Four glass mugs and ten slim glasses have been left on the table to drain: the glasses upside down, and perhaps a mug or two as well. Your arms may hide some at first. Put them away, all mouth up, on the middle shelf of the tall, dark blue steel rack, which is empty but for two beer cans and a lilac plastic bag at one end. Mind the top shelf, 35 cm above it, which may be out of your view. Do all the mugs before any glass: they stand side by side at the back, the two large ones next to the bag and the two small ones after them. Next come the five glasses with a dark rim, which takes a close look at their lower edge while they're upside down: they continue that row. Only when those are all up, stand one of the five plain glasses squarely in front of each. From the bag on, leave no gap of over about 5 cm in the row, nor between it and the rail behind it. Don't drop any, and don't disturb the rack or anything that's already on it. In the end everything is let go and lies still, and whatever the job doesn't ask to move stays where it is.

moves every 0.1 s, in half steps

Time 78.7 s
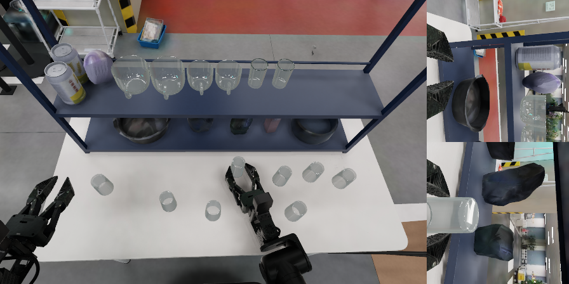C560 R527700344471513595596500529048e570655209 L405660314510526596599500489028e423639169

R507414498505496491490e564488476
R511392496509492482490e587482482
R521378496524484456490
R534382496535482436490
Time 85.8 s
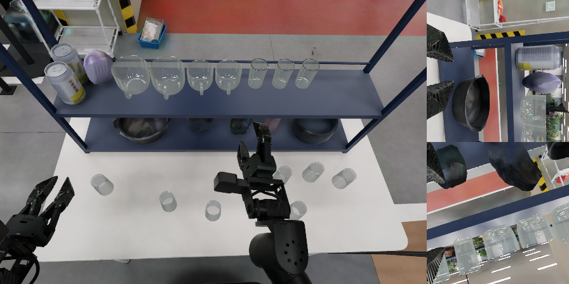C560 R527656351489518598537410521086e569655211 L405660314510526596599500489028e423639169

R379550447469500572508e430504476
R387550437467498565505e451498475
R385544429469494557505
R393546422467496553500
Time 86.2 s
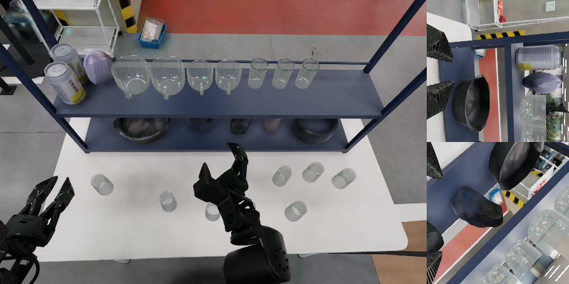C560 R504667338475533591572443541093e558655205 L405660314510526596599500489028e423639169

R402546414464494546500e495498481
R406542409465490539500e503498482
R411540409466490531500
R414542408464492530500
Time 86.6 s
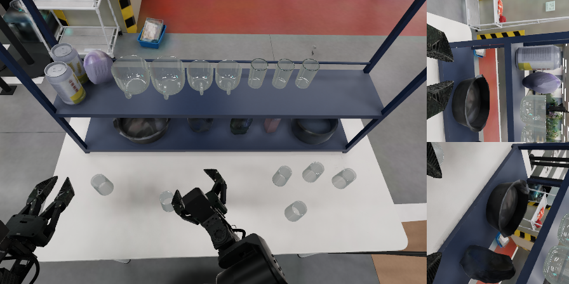C560 R484677319459547578580478556094e557654201 L405660314510526596599500489028e423639169

R423534423469496524500e498500496
R441528436474498518500e504502505
R457516457483496512500
R472512471489498507500
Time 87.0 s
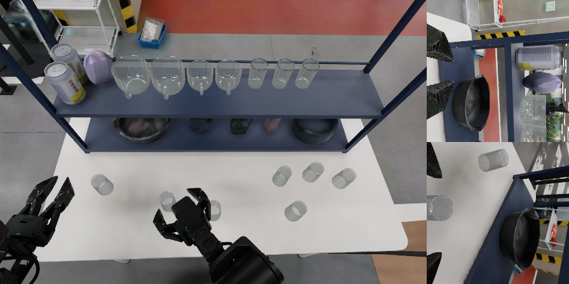C560 R473682308451554568580498560094e557654201 L405660314510526596599500489028e423639169

R484508485494500505500
R493504492e504502505
hold
hold
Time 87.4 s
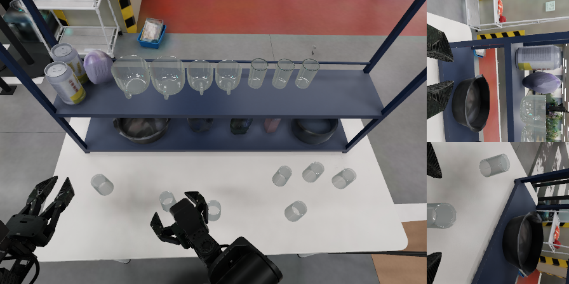C560 R472683306450555567580501560094e557654201 L405660314510526596599500489028e423639169

hold
hold
R493510509514500508494
R487522520527500518494
R490568513533500523487e568498500
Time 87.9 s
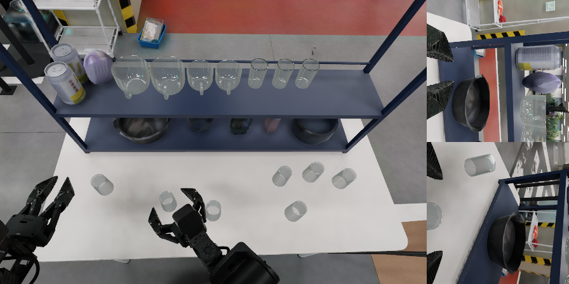C560 R469683310445538574580500559090e561654200 L405660314510526596599500489028e423639169

R490582520539500528489e551504535
R496592515531498522490e524508554
R499594512525500517495e498508564
R502582507512500507500
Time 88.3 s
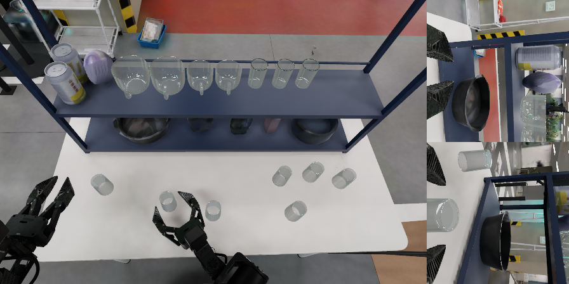C560 R467697312441514580580500559079e566655208 L405660314510526596599500489028e423639169

R498560503504498501500
R495522504
R497512500e502500517
Re507500513
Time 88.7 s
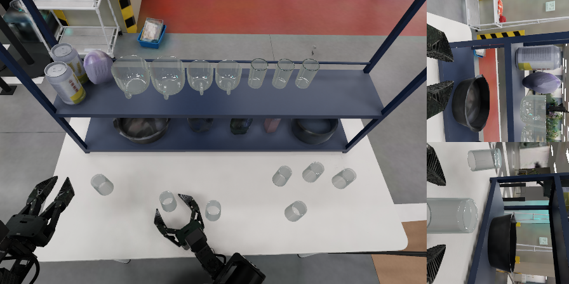C560 R467702313441513579580500560079e564656212 L405660314510526596599500489028e423639169

hold
hold
hold
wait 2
R502500501500502500460
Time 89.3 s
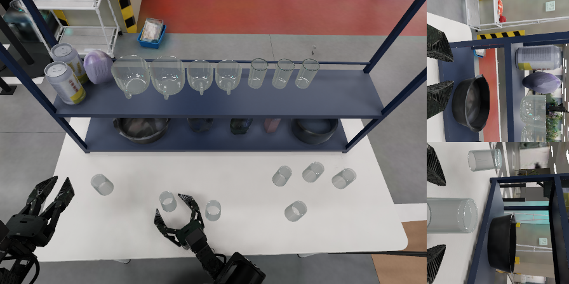C560 R467702313441513580580500560076e564656213 L405660314510526596599500489028e423639169

R500500500500500500460
R498500499500500500460
R500500500500500500477
R500500500500500500486
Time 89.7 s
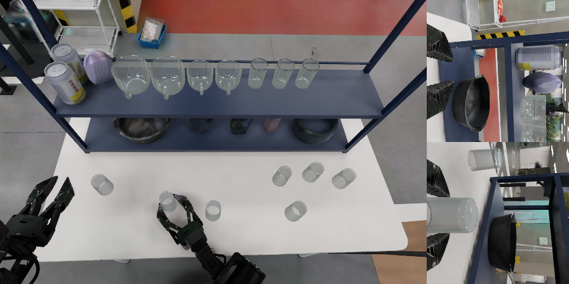C560 R467702313441513580580500560048e565656212 L405660314510526596599500489028e423639169

R500500500500500500486
R500500500500500500486
R500476500
R500452497
R507412498506496499490
R513392500508496496490e570492501
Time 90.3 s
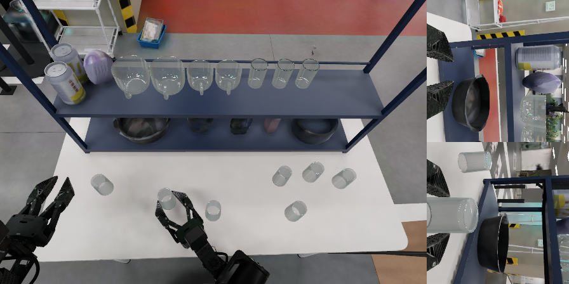C560 R468692313440513579580498561048e571655211 L405660314510526596599500489028e423639169

R538380509523496483490e586486516
R550378514538492471490
R578388527552494459490
R594396532561496451490
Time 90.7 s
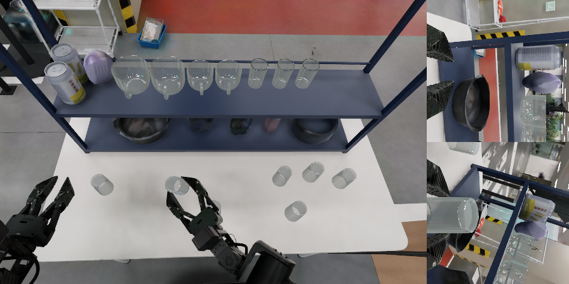C560 R480669316439505579572461558048e589650215 L405660314510526596599500489028e423639169

R604406535562500447490
R603406537564502446490
R605412538563506445490
R611418540561512441490
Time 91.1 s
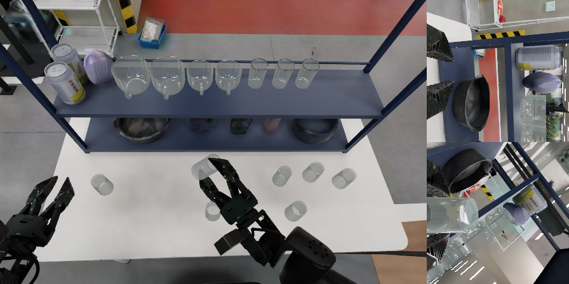C560 R502651324441493580546415526048e608639220 L405660314510526596599500489028e423639169

R615426541557518440490e568442504
R618432543555520439490e558442500
R621448543549524437490
R626456547546530434490
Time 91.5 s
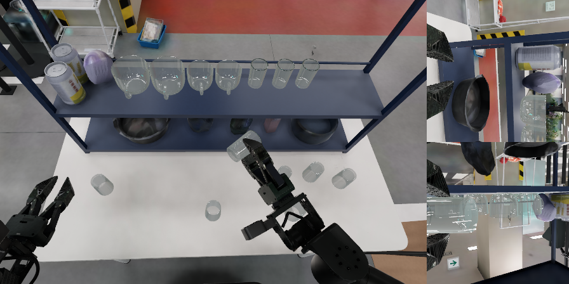C560 R526639334450486585502401485048e620627221 L405660314510526596599500489028e423639169

R623466547540532432490
R624472548535534431490
R629478552530536429490
R629486552524536430490
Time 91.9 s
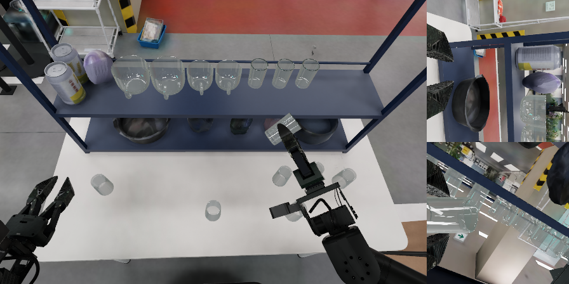C560 R553634344465487593448421469048e626618223 L405660314510526596599500489028e423639169

R629488552521536430490
R632488554518538428490
R630486555514536427490
R628484554510534429490
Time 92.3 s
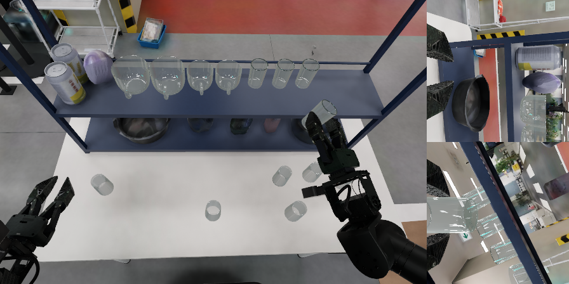C560 R579633354484490598409463482048e630611225 L405660314510526596599500489028e423639169

R611484546507530439490
R595484541505524448490e506480505
R568486530504518462490
R552488520502514474490
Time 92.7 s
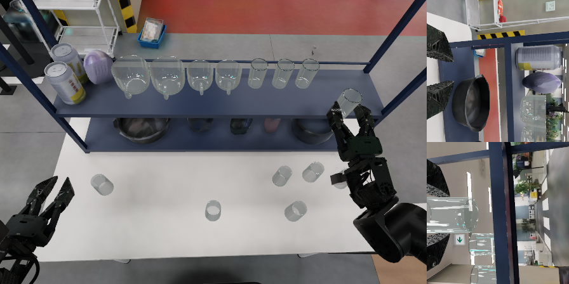C560 R596631362497491600400496497048e631606226 L405660314510526596599500489028e423639169

R521496509500506487490
R508490503
R500492500
R500494500
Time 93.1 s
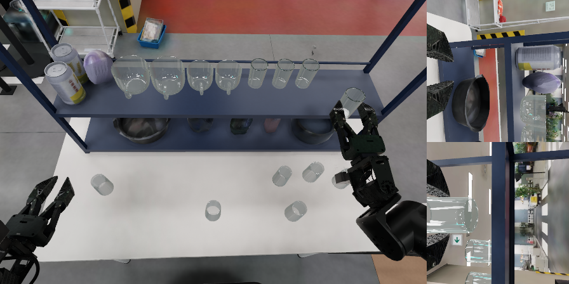C560 R598631362499492600400500499048e631605227 L405660314510526596599500489028e423639169

R499494502
R499494502
R500496500
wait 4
R498502522
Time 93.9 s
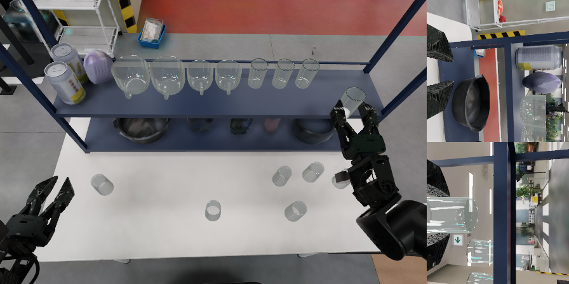C560 R598631363499491600400500499048e631607228 L405660314510526596599500489028e423639169

R500504543
R500502576
R501502600
R499498606
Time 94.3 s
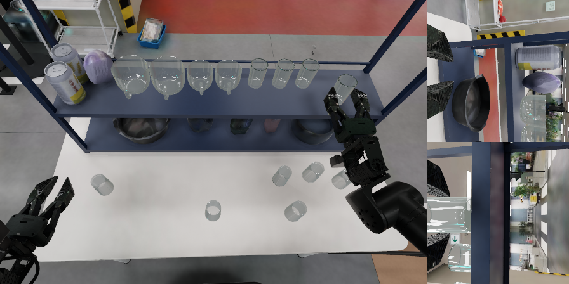C560 R598633379498492600400501498048e624616235 L405660314510526596599500489028e423639169

R499500603
R498504584
R499506567
R499514540
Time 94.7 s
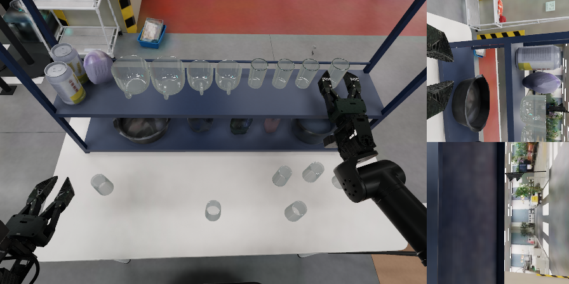C560 R598634394499491600400500499048e615623246 L405660314510526596599500489028e423639169

R500518520
R499514507
R498504503
hold
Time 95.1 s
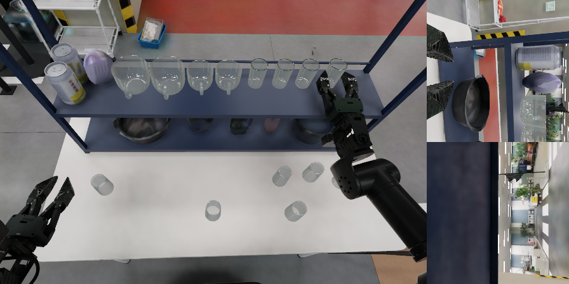C560 R598636396499491600400500499048e613624248 L405660314510526596599500489028e423639169

hold
hold
R499500502500500500514
R500500500500500500509
R500500500500500500506
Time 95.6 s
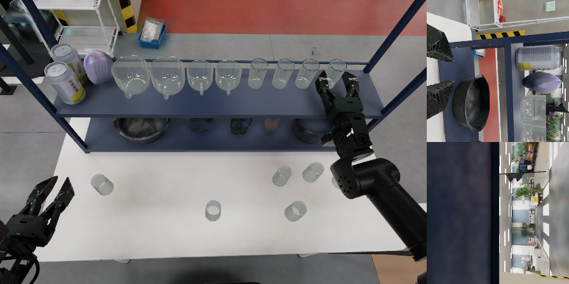C560 R598636396499491600400500499055e613624248 L405660314510526596599500489028e423639169

hold
hold
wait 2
R501500476
R501498450
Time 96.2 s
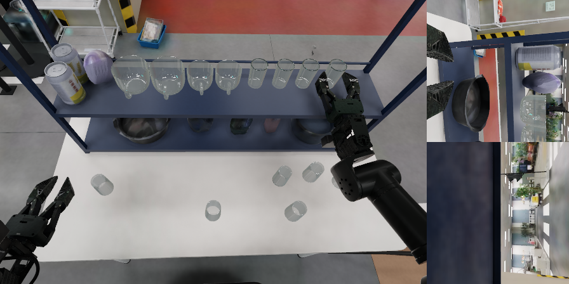C560 R598635393499491600400500499056e615623245 L405660314510526596599500489028e423639169

R503496414502498517500
R503494388503496535500
R501502372503492558500
R499504365505490575500
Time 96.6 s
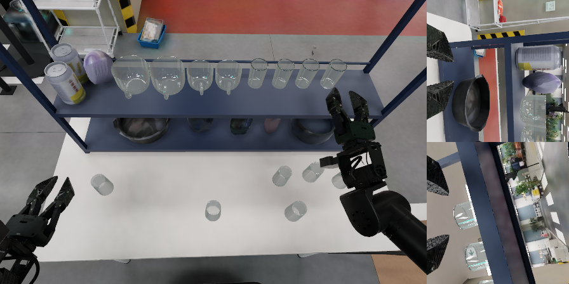C560 R599632370500486599406466495056e623621230 L405660314510526596599500489028e423639169

R485522385507496586506
R475536408508500595506
R463550443514504599514
R460556469517510599512
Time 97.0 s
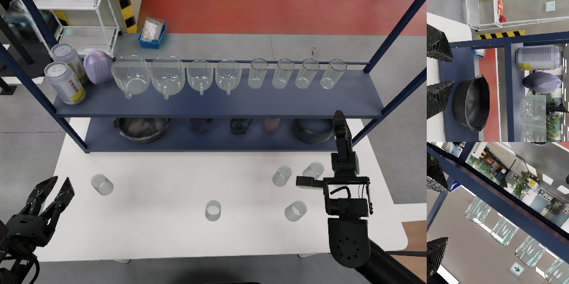C560 R594639355512480597449415489065e614632219 L405660314510526596599500489028e423639169

R454562484521512600518e352624476
R452560493527514599513e334608483
R455572486524518600515
R452572478522518598511
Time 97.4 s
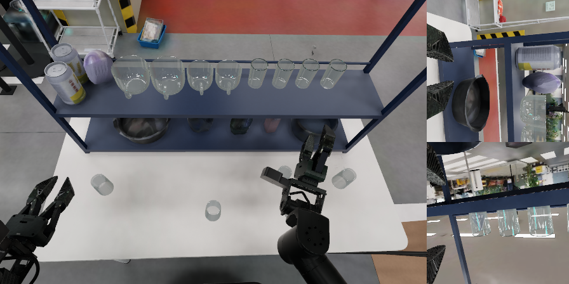C560 R584652352536480591516405473082e584652214 L405660314510526596599500489028e423639169

R450576464520520599511
R451580452517524599507
R450578444518528597507e408504479
R452578438516532596500e468500496
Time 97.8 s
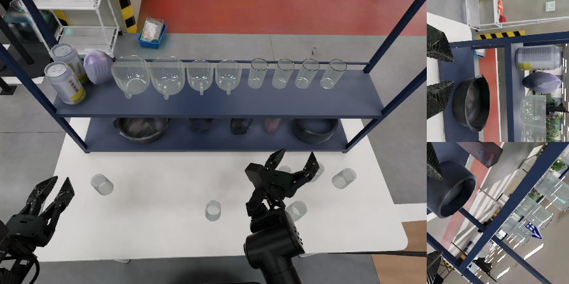C560 R574668342560504580567442453092e560656210 L405660314510526596599500489028e423639169

R450566441517532586500
R448560442517536579500
R457552451514532564500e501500511
R465540463510526549500
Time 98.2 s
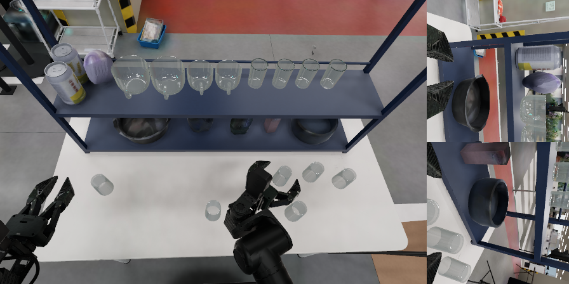C560 R565680330569531566571488431094e559656211 L405660314510526596599500489028e423639169

R480526474508518532500
R483520482506512522500e502500507
R493512489501506511500e509500507
hold
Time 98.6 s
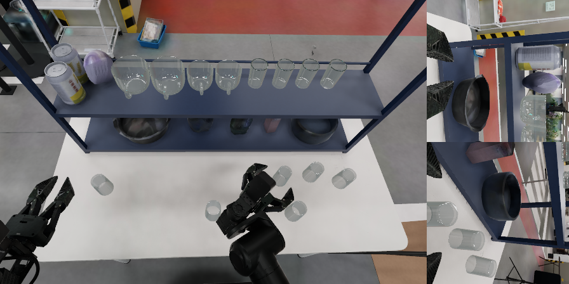C560 R562684327569538562567500425094e559656211 L405660314510526596599500489028e423639169

hold
hold
hold
R504520505505500494490
R507540508511500489490
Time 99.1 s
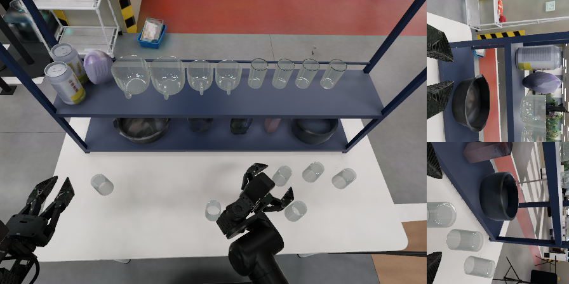C560 R563686328570534563566501425091e559656213 L405660314510526596599500489028e423639169

R513564513513500483478
R519574518514500478482e507500553
R523568523512500481483e507498566
R530552530511498483491
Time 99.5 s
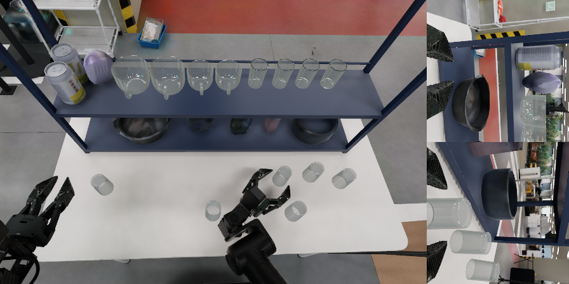C560 R567698332574518565566501425070e560655221 L405660314510526596599500489028e423639169

R526534528507498488495
R521526522503500492500
R510510513
R502504504e506498515
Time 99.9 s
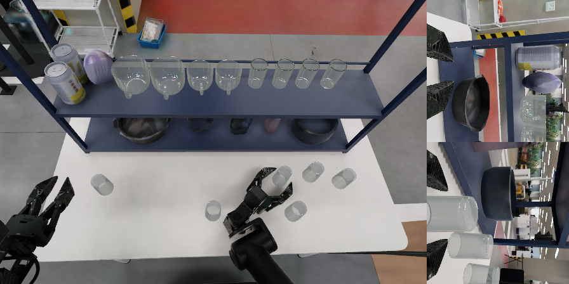C560 R571703335574513566566500425067e558654228 L405660314510526596599500489028e423639169

Re508498509
hold
hold
hold
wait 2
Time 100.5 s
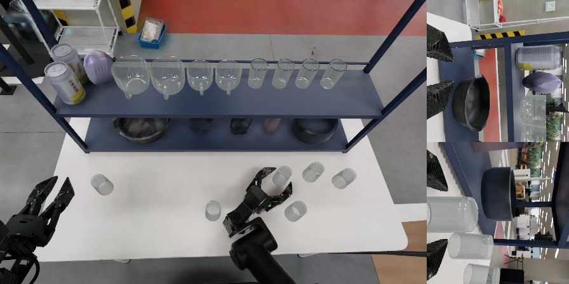C560 R571703335574512566566500425067e559654229 L405660314510526596599500489028e423639169

R500500500500500500467
R500500500500500500467
R500500500500500500474
R500500500500500500486
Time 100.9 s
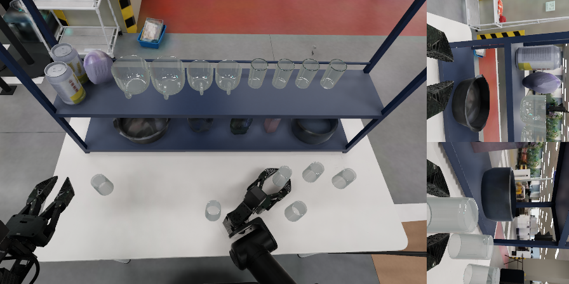C560 R571703335574512566566500425048e560654228 L405660314510526596599500489028e423639169

R500500500500500500486
R500500500500500500486
R500472503500494500490
R499444504500488500490
R501410506503482500490
R499390507502476501490
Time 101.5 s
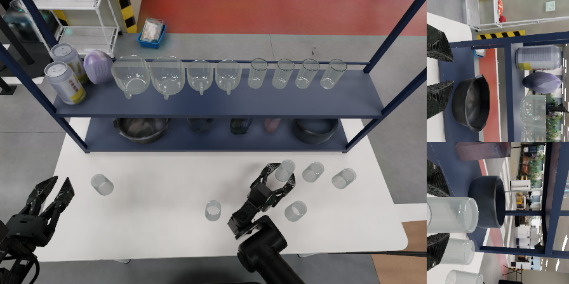C560 R570690337567513573573499432048e572654222 L405660314510526596599500489028e423639169

R520376510496464482490
R539370512492456461490
R566374513493450434490
R579370516497444419490e688382479
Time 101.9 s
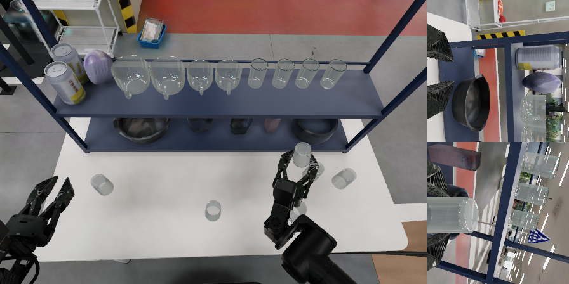C560 R578665340541500591586469461048e602642216 L405660314510526596599500489028e423639169

R589380516497452406490e671358491
R587384519502460400490
R574406525500474396490
R568422527499486390490
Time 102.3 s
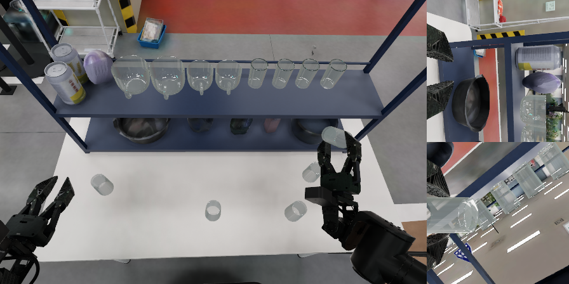C560 R595645345510483598549415480048e628614218 L405660314510526596599500489028e423639169

R554440529498496392490
R551448532500504392490
R544460531498508395490
R545468533497514396490
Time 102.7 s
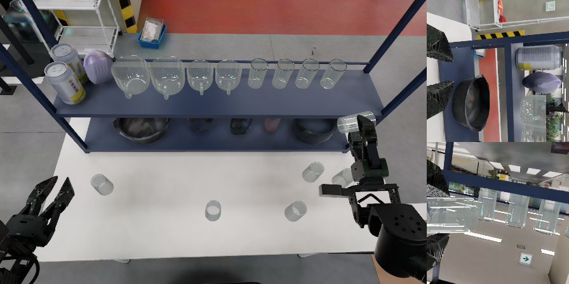C560 R605636351498483598471406483048e633602223 L405660314510526596599500489028e423639169

R541474532498516398490
R537482531498514405490
R525490520499510439490
R530488520498512438490
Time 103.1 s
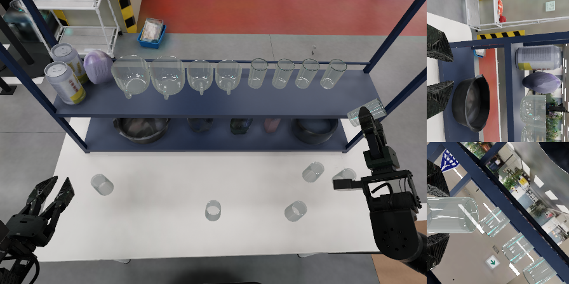C560 R611633356497486599421440489048e633601225 L405660314510526596599500489028e423639169

R528488526496514414490
R536484528497512419490
R534484524499510433490
R522484517500506452490
